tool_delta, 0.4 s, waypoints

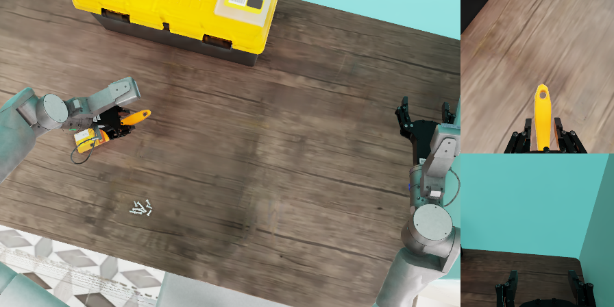R 378 1070 321, 14 27 95, 99 0 -14, 70. L -236 1264 345, 48 86 17, 34 0 -94, 30. Camera 1325, 0 98 21, 100 0 0

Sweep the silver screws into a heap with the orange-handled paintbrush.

L487500522500497500470
